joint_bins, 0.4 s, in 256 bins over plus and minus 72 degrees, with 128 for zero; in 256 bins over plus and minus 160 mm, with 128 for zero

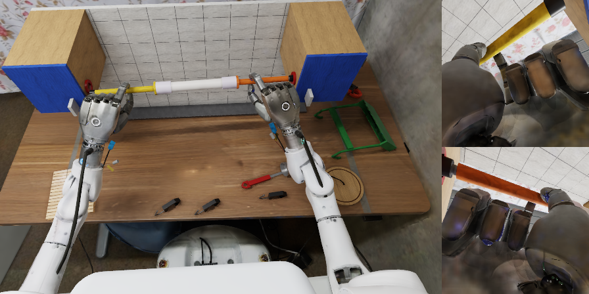R joints -61 -16 -2 -99 -85 17 -47, 582 -126 329, 89 43 -13, -20 14 -97, 11, tips -39 -156 236, -40 -176 238, -19 -147 138, 2 -150 134, 22 -156 126. L joints 67 31 3 -105 80 0 47, 562 209 331, 96 -19 -19, 20 7 98, 12, tips -67 158 222, -68 180 224, -35 155 128, -17 158 123, 1 165 116. Camera 19 -17 903, 52 -2 -85, -5 -100 0

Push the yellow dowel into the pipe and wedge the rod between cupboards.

128 130 128 128 127 126 129 0 128 128 128 128 128 128 128 128 128 128 128 128 128 128 128 123 129 129 134 126 124 130 0 128 128 128 128 128 128 128 128 128 128 128 128 128 128 128
